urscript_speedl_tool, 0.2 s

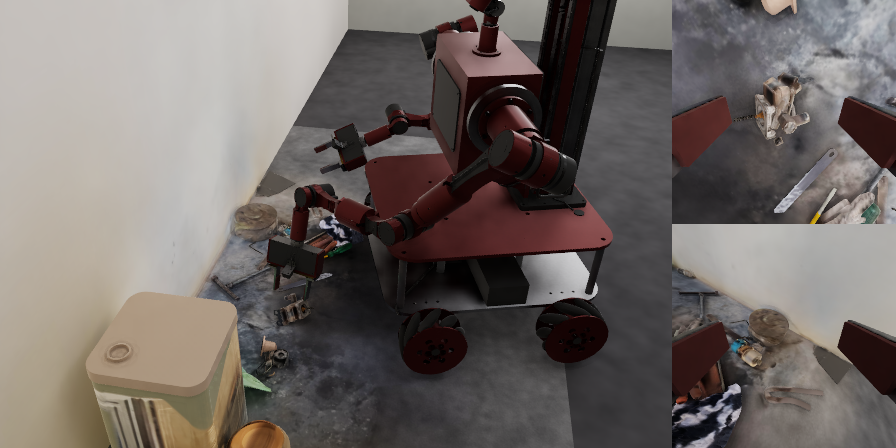R -50 1099 1994, -92 39 -9, -22 -30 93, 92. L -130 1250 1487, -14 96 -23, -90 -2 44, 91. Camera 1355, 0 56 83, 100 0 0

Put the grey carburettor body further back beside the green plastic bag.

speedl(in_tool([0.000, 0.000, 0.000, 0.00, 0.00, 0.00]), a=5) # right
rq_move(1) # right
speedl(in_tool([-0.008, -0.002, 0.036, 0.03, -0.03, -0.02]), a=5) # left
rq_move(2) # left
